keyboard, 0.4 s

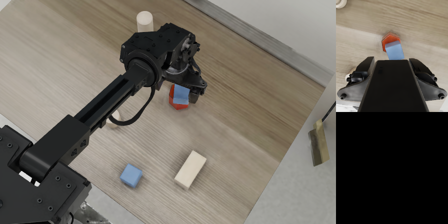R 14 651 276, 5 100 0, 92 -4 -39, 56. Camera 747, 0 94 34, 100 0 0

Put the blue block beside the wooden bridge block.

> a1 f7 w4 k2 q12 j3
